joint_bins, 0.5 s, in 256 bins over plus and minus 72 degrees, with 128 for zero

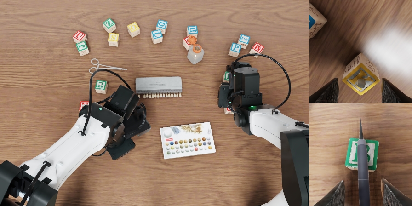R joints 8 102 42 9 4 7, 402 -219 30, 65 -1 -76, -4 -100 -1, 39. L joints -31 90 51 -47 3 27, 227 112 51, 5 -8 -100, -84 -54 0, 44. Camera 21 36 910, 35 -2 -93, -1 -100 2

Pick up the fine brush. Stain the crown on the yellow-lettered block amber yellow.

128 128 128 128 129 128 97 128 128 128 128 128 128 110
